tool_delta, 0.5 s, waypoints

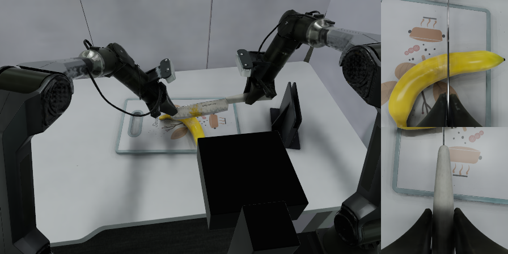R 162 532 570, -34 94 -7, -14 3 99, 18. L -49 557 543, 61 80 2, 12 -6 -99, 2. Camera 659, 0 76 66, 100 0 0

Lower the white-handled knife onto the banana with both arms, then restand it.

R490505511500500501482 L495493515501499501498
